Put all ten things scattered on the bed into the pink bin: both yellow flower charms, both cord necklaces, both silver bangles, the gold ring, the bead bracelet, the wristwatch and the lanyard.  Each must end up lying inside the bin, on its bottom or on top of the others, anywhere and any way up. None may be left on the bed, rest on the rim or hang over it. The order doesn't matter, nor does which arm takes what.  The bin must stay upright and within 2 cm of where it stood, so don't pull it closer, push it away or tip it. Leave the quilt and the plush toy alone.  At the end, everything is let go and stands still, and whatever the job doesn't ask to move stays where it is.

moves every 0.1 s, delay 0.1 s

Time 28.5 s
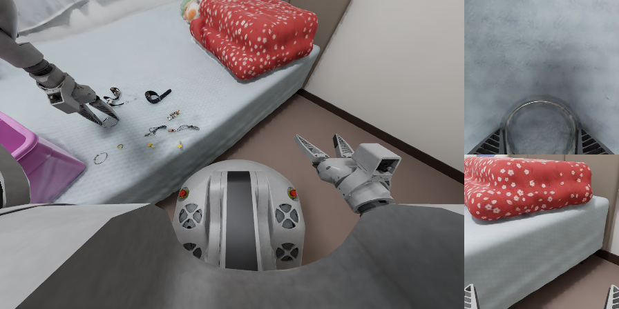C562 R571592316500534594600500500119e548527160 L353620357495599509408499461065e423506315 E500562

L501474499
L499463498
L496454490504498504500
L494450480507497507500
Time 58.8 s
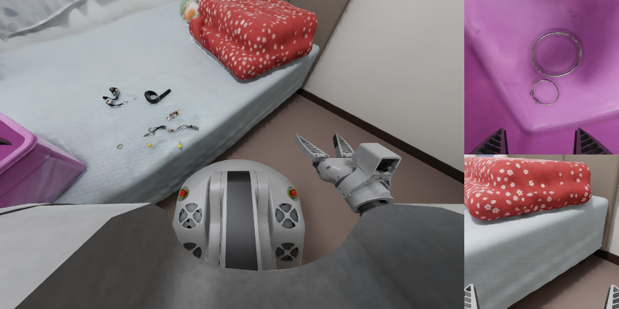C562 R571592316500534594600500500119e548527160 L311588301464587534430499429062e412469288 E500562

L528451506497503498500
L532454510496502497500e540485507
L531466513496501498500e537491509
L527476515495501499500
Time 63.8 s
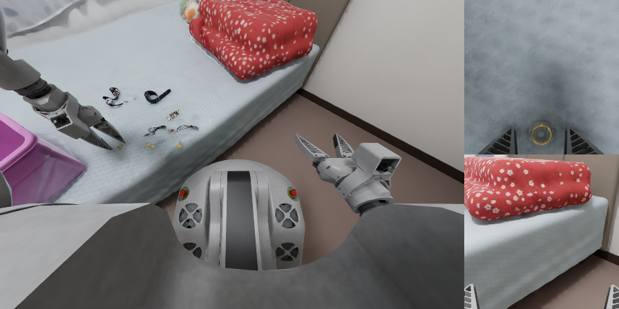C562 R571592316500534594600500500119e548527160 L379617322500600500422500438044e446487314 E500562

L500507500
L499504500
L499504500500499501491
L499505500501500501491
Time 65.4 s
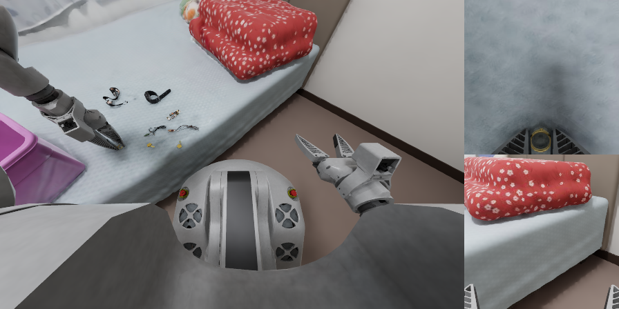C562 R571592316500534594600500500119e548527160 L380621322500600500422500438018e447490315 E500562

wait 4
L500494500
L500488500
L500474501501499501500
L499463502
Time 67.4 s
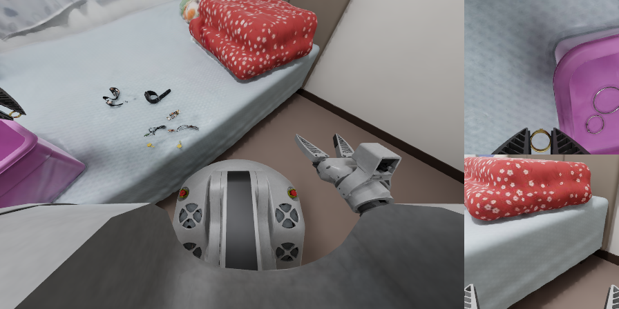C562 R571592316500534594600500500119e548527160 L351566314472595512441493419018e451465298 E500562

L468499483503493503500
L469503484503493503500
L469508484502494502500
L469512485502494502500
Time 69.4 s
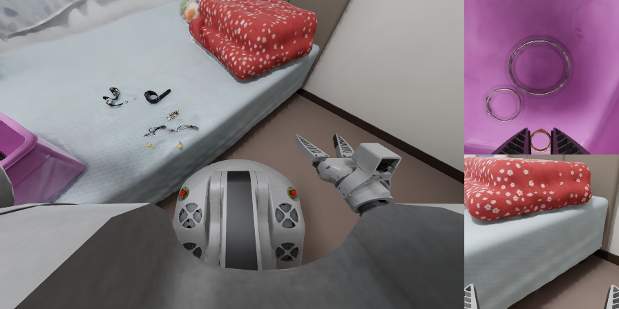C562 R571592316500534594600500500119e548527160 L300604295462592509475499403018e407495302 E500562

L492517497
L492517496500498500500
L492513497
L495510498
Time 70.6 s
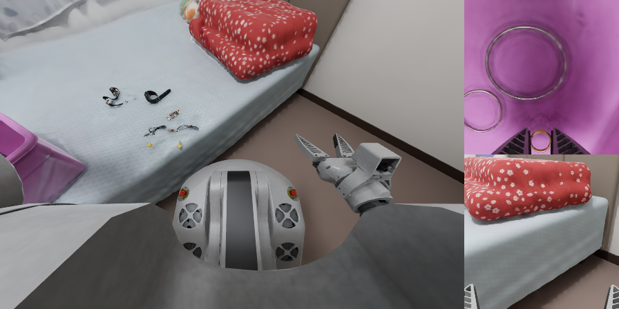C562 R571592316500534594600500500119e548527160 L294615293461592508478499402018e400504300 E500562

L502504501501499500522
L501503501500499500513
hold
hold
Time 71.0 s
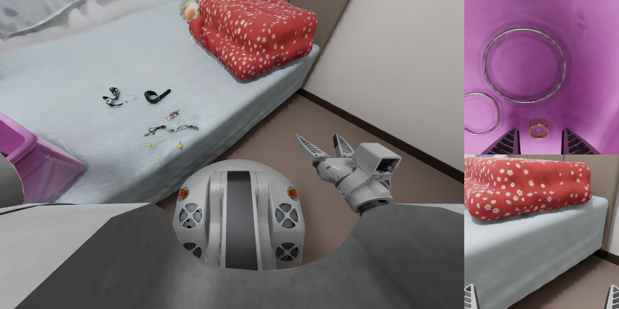C562 R571592316500534594600500500119e548527160 L294616293461592508480500402038e400505300 E500562

L501500502
L502500502
hold
hold
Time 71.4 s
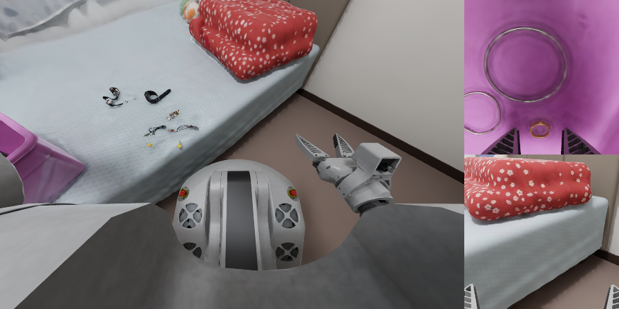C562 R571592316500534594600500500119e548527160 L294616293461592508480500402038e400505300 E500562

hold
hold
L509487501500501499500
L518473502500502498500
L527460505500503498500
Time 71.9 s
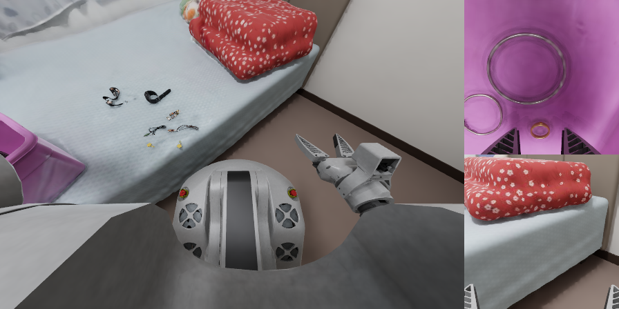C562 R571592316500534594600500500119e548527160 L296613293462592507479499402038e402502301 E500562

L532454508500503497500
L534451510500503497500e529471509
L534451510500503498500e530473508
L536454508499503498500
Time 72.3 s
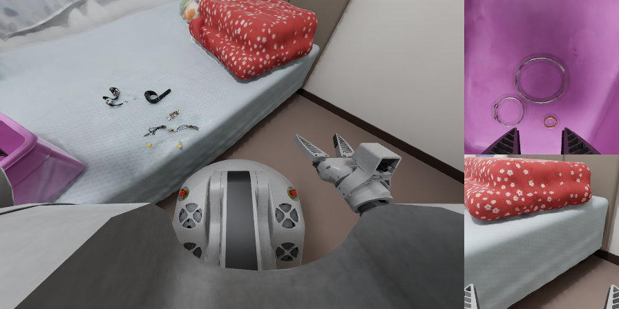C562 R571592316500534594600500500119e548527160 L309595294466594508476499403038e412490303 E500562

L536453510500504497500
L537455512500504497500
L538456512500504497500e532477499
L536465513499503498500e530484501
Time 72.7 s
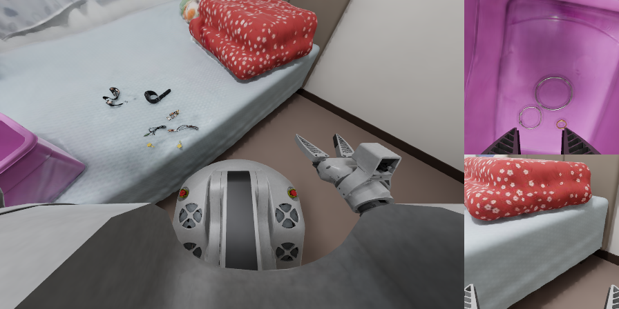C562 R571592316500534594600500500119e548527160 L324578297471595508471499404038e424479304 E500562

L533474513499503498500
L532481512499503498500
L532484513499503498500
L532489515499504498500
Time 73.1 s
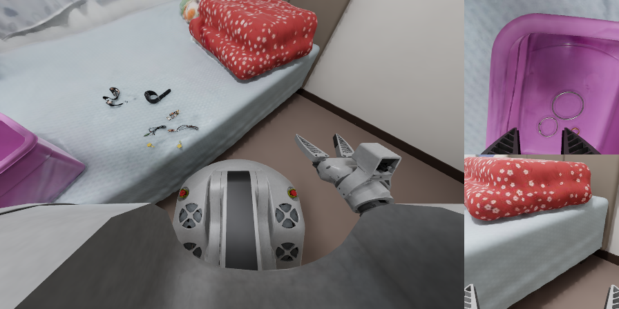C562 R571592316500534594600500500119e548527160 L337568302474596507467498405038e435473304 E500562

L532491516499504498500
L533495516498503498500e525505507
L533498516498503498500e525507507
L533504514498504498500
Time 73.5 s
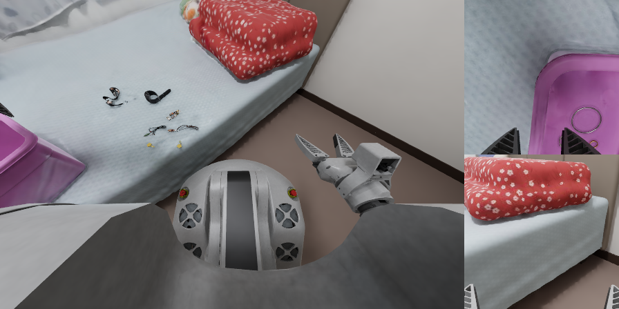C562 R571592316500534594600500500119e548527160 L351565308477597507463498407038e445472305 E500562

L532506515498504497500
L531509515498503497500
L531512515498503497500
L530517512498504497500
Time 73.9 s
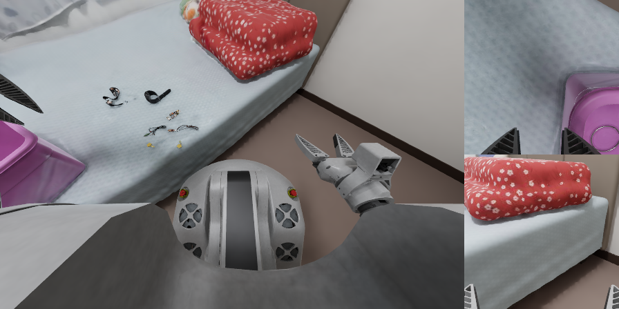C562 R571592316500534594600500500119e548527160 L363568314481598505458497409038e453475307 E500562

L529519512499503497500
L527521511499503497500
L527522509499503497500e515505500
L526523508499503497500e514503499
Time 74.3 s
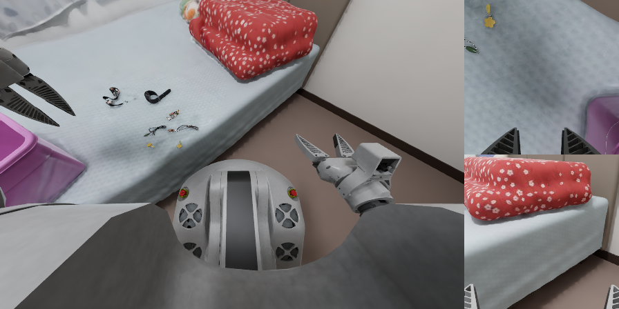C562 R571592316500534594600500500119e548527160 L376576319487599504454497411038e460479308 E500562

L523522508499503498500
L522524508499503498500
L523526506498503497500e509505500
L523526506499503497500e507501499
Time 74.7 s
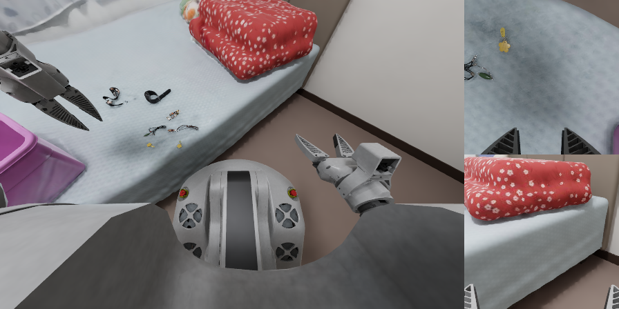C562 R571592316500534594600500500119e548527160 L386586322491600503451498413038e465482309 E500562

L521524507499502497500
L521525506499502498500
L520525505498503498500e505502499
L512516503e499492496
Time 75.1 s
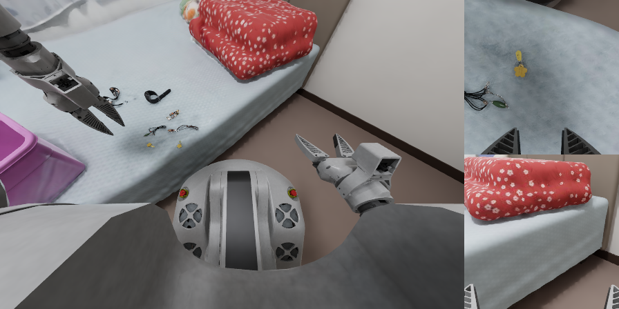C562 R571592316500534594600500500119e548527160 L396597325496600501448499415038e468484309 E500562

L507509504501501499500
L509511504
L509512504500501499500
L507511503e493489496
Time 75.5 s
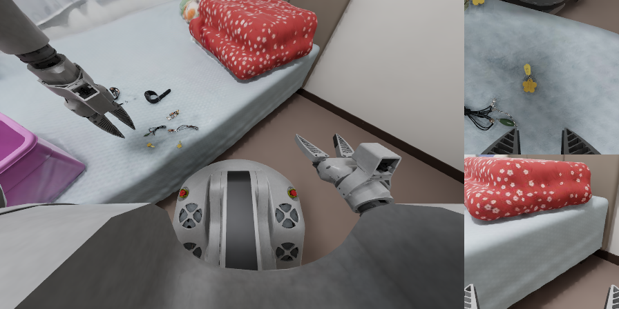C562 R571592316500534594600500500119e548527160 L400602326497600501446499416038e469483308 E500562

L506509503500501499500e489483494
L502503504
L502503503
L502504501500501499500e490488495
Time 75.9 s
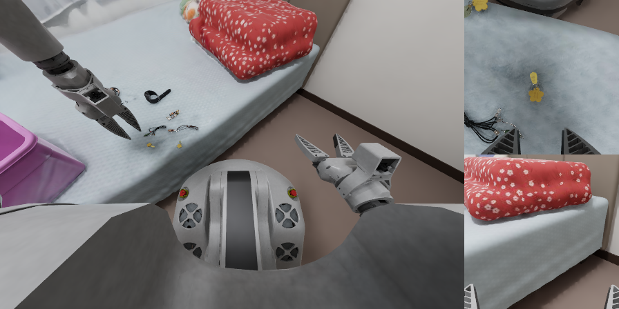C562 R571592316500534594600500500119e548527160 L403605327499600501445500416038e467480307 E500562

L502505500e487484493
L501502504
L502502503
L501503501e490489495
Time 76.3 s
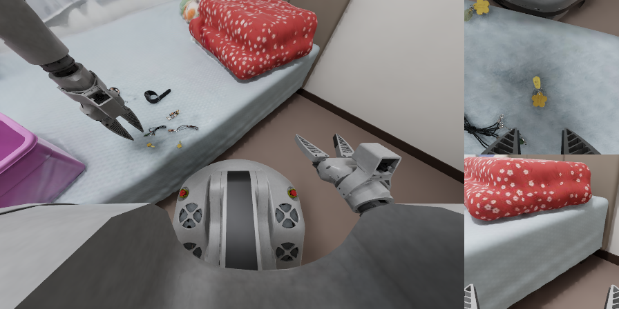C562 R571592316500534594600500500119e548527160 L405607327500600500444500417038e464476305 E500562

L500502501e490489495
L498499503
hold
hold
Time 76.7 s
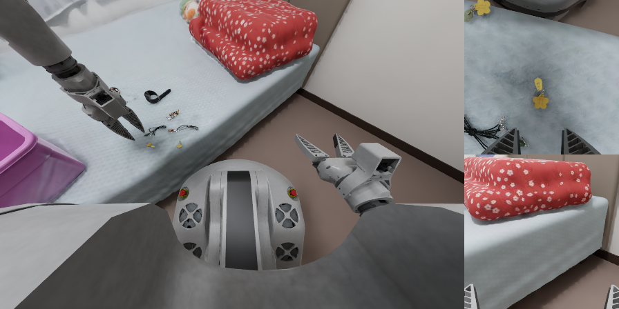C562 R571592316500534594600500500119e548527160 L405608328500600500444500417038e463474304 E500562

hold
L505503496500498500500
L512507491500496500500
L513514490499495500500
L509517493499495500500e495493496
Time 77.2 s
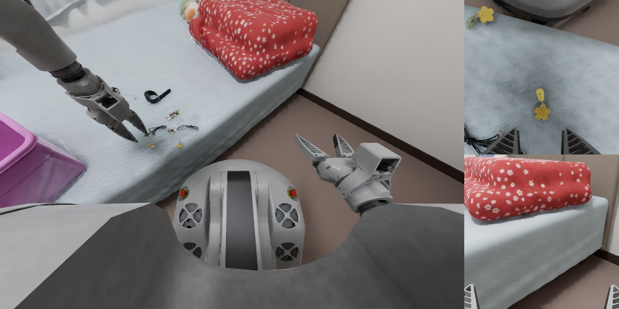C562 R571592316500534594600500500119e548527160 L408610326500600501448501415038e464474304 E500562

L505517493499496500500e488490495
L501512498501497500500
L500511499
L500510500e489496499
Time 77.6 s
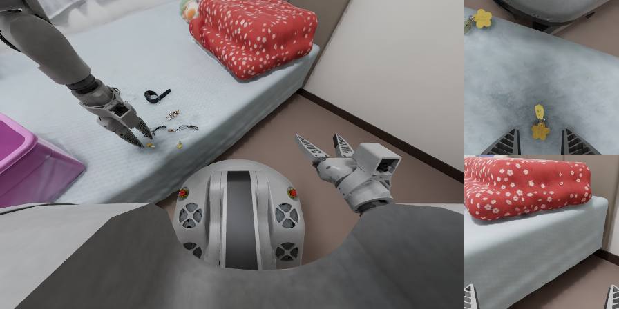C562 R571592316500534594600500500119e548527160 L410616324500600500452500412038e462472303 E500562

L500509500e486493497
L499506501
L500505500
L500503499
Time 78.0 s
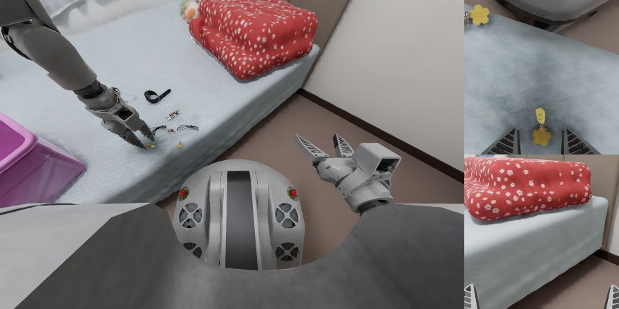C562 R571592316500534594600500500119e548527160 L410619324500600500452500412038e458471303 E500562

L500504499500500500494e491496498
L500505500500500500494e489495498
L499504500500500500495
L499503500
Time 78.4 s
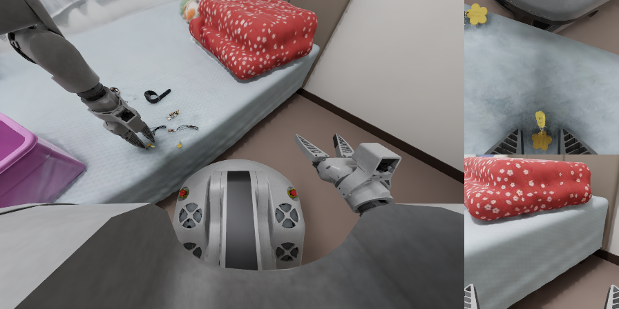C562 R571592316500534594600500500119e548527160 L411620324500600500452500412032e456471303 E500562

L499502500500500500495
L498502500
L499500500500500500482
L499500499500500500485
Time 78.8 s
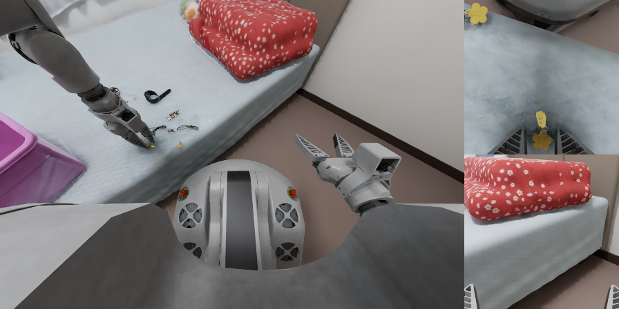C562 R571592316500534594600500500119e548527160 L411620324500600500452500412021e456470303 E500562

L499500499500500500495e496497498
hold
hold
hold
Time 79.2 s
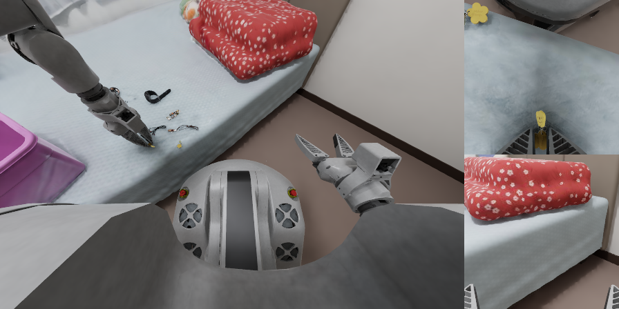C562 R571592316500534594600500500119e548527160 L411620324500600500452500412011e455470302 E500562

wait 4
L500497500
L500494500
L501494500500500500531
L501495500500500500531
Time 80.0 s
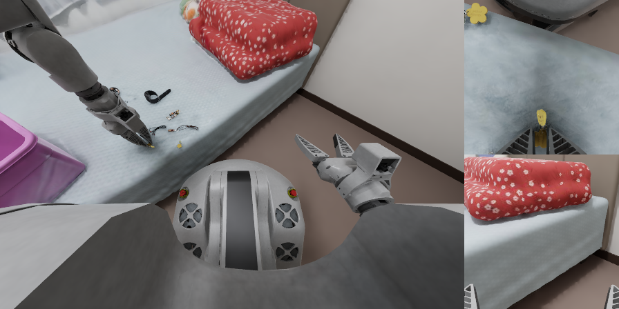C562 R571592316500534594600500500119e548527160 L410619324500600500452500412018e455469302 E500562

L494483504500500500517
L487471507
L487469511
L490473510
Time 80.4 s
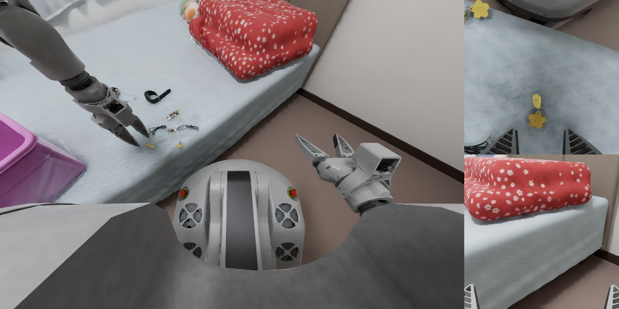C562 R571592316500534594600500500119e548527160 L407612325499600499452499412041e454466299 E500562

L495484507
L499494504
L501499502
hold
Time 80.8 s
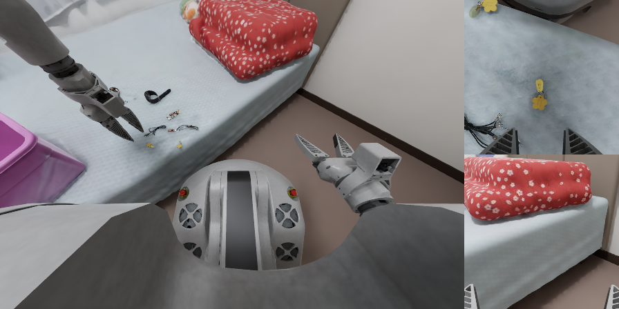C562 R571592316500534594600500500119e548527160 L405607327499600500452500412041e453464297 E500562

hold
L507503497
L514507493
L514515494
L509518497
L506518497
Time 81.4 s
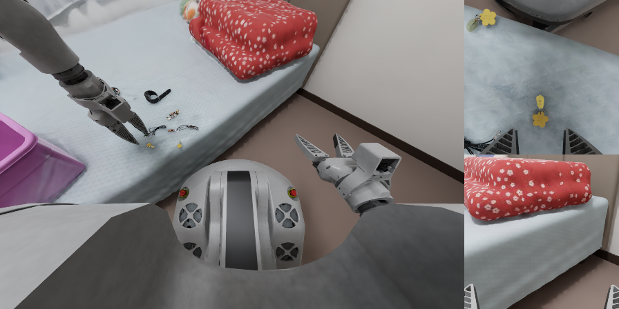C562 R571592316500534594600500500119e548527160 L409611324500600500452500412041e455465298 E500562

L503515498500500500493
L501513500500500500493
L501511500e494503503
L501509501e493501502
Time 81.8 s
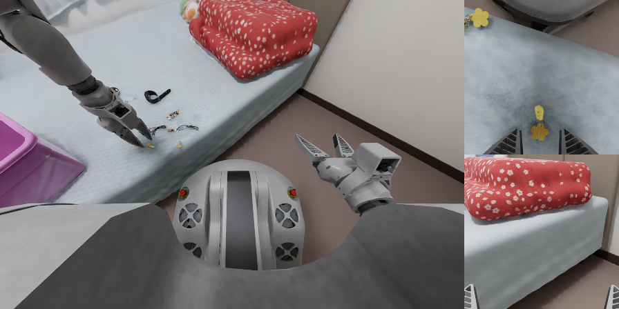C562 R571592316500534594600500500119e548527160 L410616324500600500452499413034e455467300 E500562

L500507500
L500507500
L500507500
L501506501
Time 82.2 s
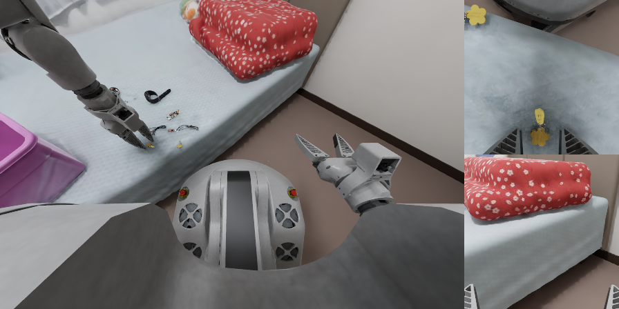C562 R571592316500534594600500500119e548527160 L410619323500600499452499412034e454468301 E500562

L501504501
L501503501
L501504501
L501503501
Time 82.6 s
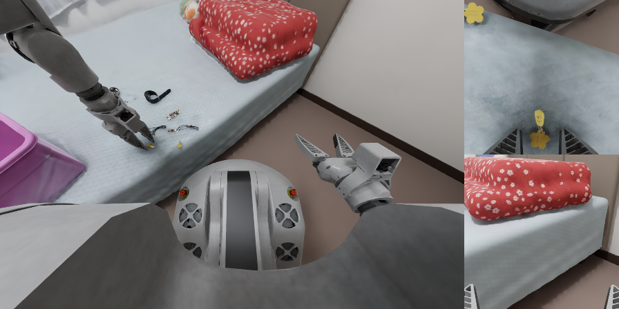C562 R571592316500534594600500500119e548527160 L410620324500600499452499412034e453469302 E500562

L501502501
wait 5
L500499501
L500497501
L501497501
L501497501
L500499499
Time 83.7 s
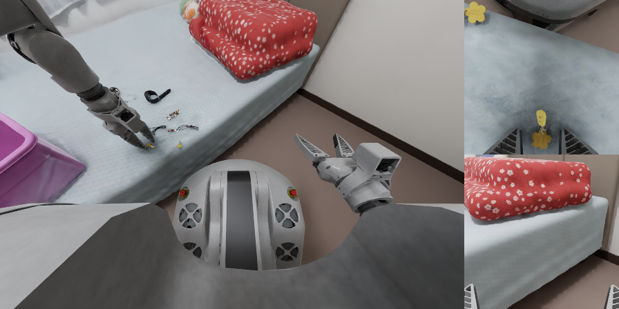C562 R571592316500534594600500500119e548527160 L410620324500600500452500412034e453469302 E500562

L500500499
L500501499
L500502499
L500502499500500500492
L500502500500500500492
L500501500500500500482
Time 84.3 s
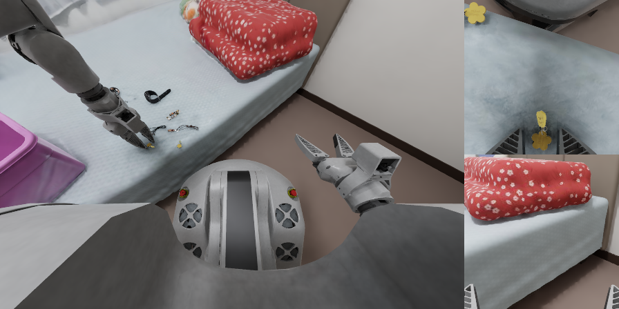C562 R571592316500534594600500500119e548527160 L410620324500600500452500412027e453469302 E500562

L500501500500500500486
L500500500500500500494
hold
hold
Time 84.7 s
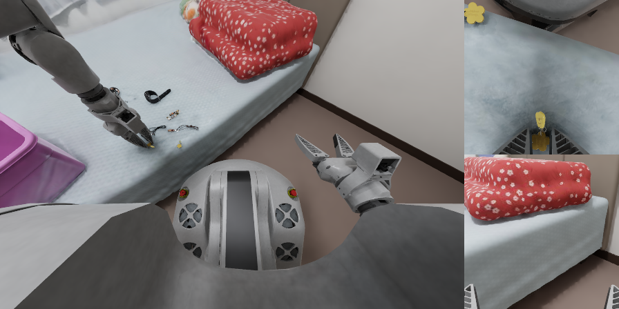C562 R571592316500534594600500500119e548527160 L410621324500600500452500412016e453469302 E500562

hold
L500500500500500500506
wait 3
L500494500
L500488500
L499475499
L497465499
L485458495501500503500
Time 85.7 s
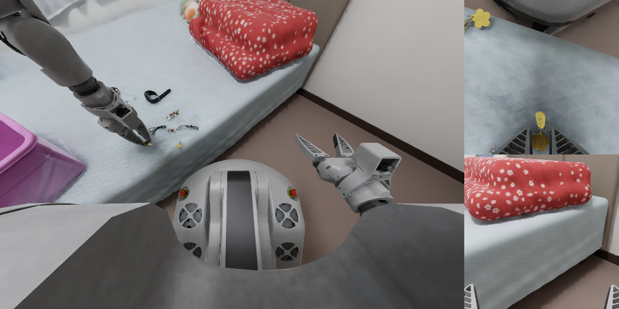C562 R571592316500534594600500500119e548527160 L410614323500600500452500412016e454465298 E500562

L473455491502499505500
L469455488502498506500
L469455488501499506500
L468455487501499506500
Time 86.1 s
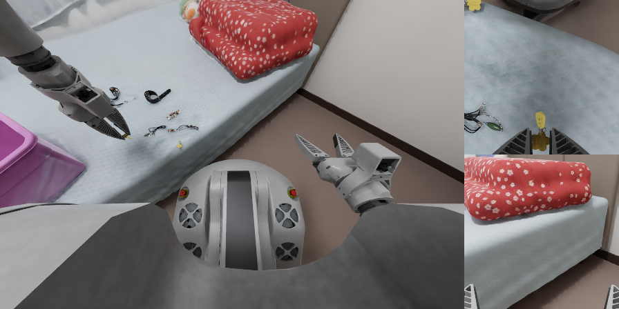C562 R571592316500534594600500500119e548527160 L400597319493600501454498411016e455457289 E500562

L467456488502499505500
L465457488503499505500e493482472
L465459488503499506500
L466464488502499505500
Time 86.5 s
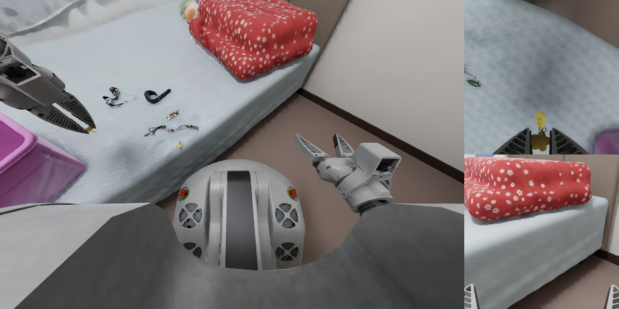C562 R571592316500534594600500500119e548527160 L386581314485599503456496410016e454451279 E500562

L467469487502500504500
L469476488502500503500
L473481489502500502500
L473486489502500502500
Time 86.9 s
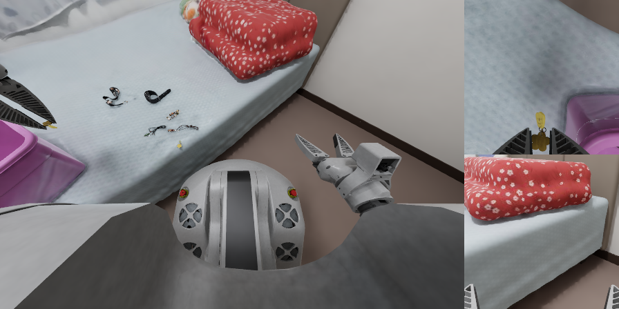C562 R571592316500534594600500500119e548527160 L372569309479598505456496410016e450447272 E500562

L471488489
L469492489502500501500
L469495488502500501500
L469499489
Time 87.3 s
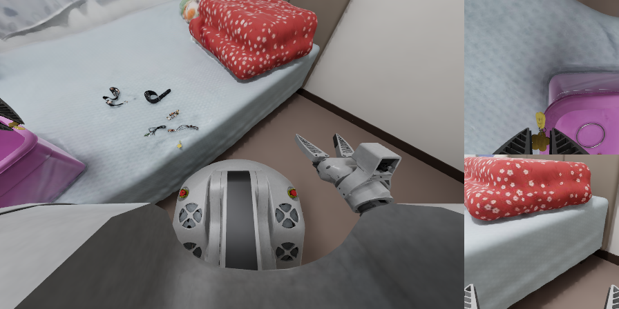C562 R571592316500534594600500500119e548527160 L360565304477597507456496410016e442445268 E500562

L468502490502500501500e479503498
L469507490e478505501
L469511491501501501500
L469515492
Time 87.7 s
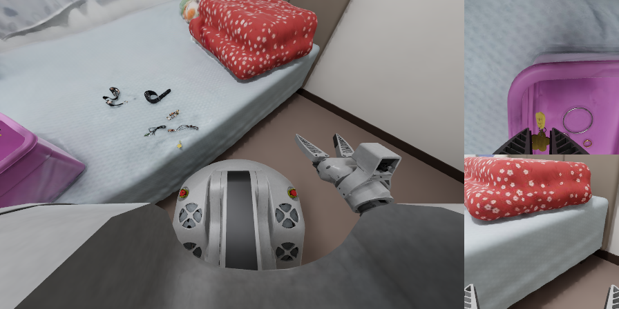C562 R571592316500534594600500500119e548527160 L347567299476597509456498410016e433447266 E500562

L470517493
L472521495
L473524496
L475526496
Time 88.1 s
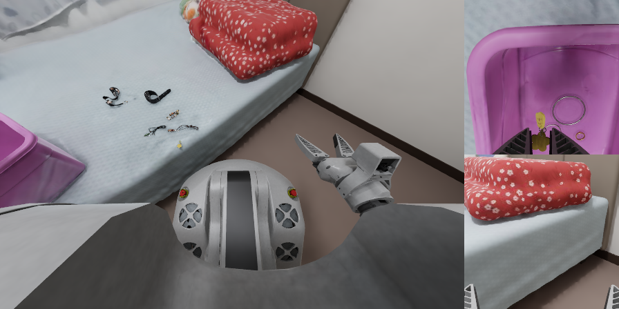C562 R571592316500534594600500500119e548527160 L335574297475596510456498410016e422451267 E500562

L476527496e476519514
L478528495500501499500e478520515
L478529494
L479531494
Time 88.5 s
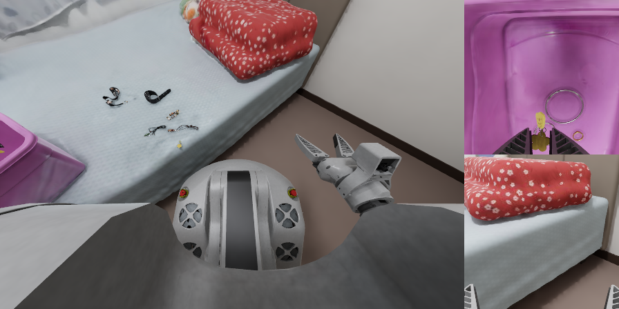C562 R571592316500534594600500500119e548527160 L326584297476596511455499411016e412457271 E500562

L481531495
L483532495
L484533495
L486533495501500501500e486522511
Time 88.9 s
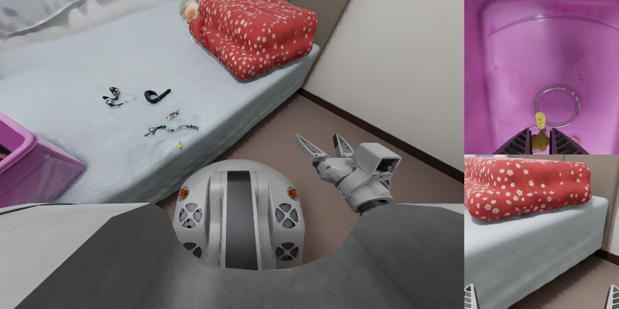C562 R571592316500534594600500500119e548527160 L319596296476596511455499411016e404465274 E500562

L487531495e488520511
L492521493
L494518496
L494517498500501501500
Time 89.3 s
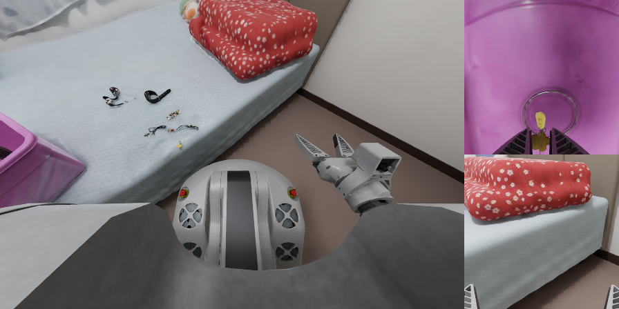C562 R571592316500534594600500500119e548527160 L315606294475596512455500411016e399472276 E500562

L494516497
L496514497
L497510498501500501500
L497508498
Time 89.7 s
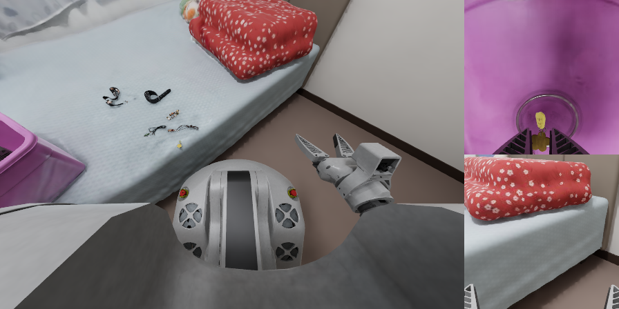C562 R571592316500534594600500500119e548527160 L312612294474596513454500411016e397476277 E500562

L498507497e499505504
L498506497e499506505
L497505497
L497504498
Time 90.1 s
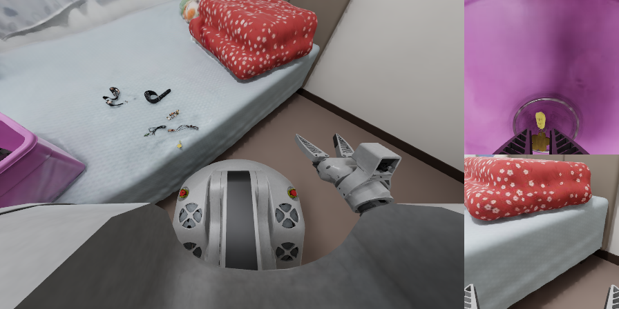C562 R571592316500534594600500500119e548527160 L312615293474596513454500411016e396477278 E500562

L498504499
L499503500
L499502500500500500522
L499502500500500501522
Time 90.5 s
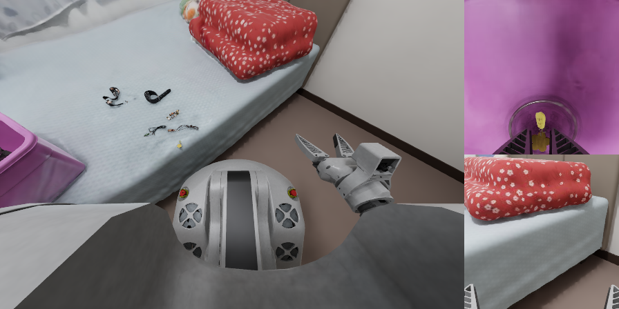C562 R571592316500534594600500500119e548527160 L311616293474596513454500411020e395478278 E500562

L499501500500500501513
hold
hold
hold
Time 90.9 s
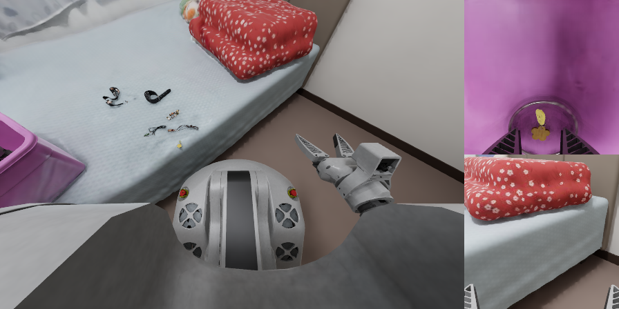C562 R571592316500534594600500500119e548527160 L311617293473595513454500411036e396478278 E500562

L504484501499502498500
L508469503497503496500
L512454504496504497500
L517447504496505498500
L523445502497506499500e533470507
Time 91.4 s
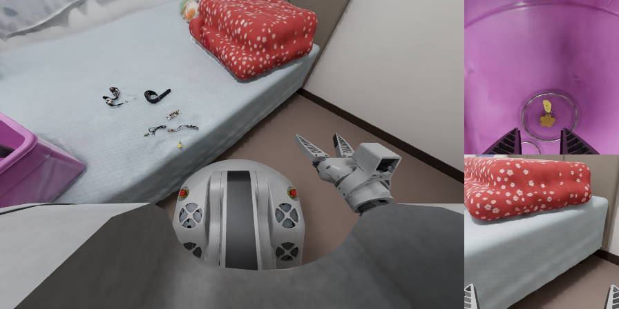C562 R571592316500534594600500500119e548527160 L316604294478597510451498413036e401473279 E500562

L527447500498507500500e538469506
L531450499498508501500
L534452499498507500500
L538456499498507500500
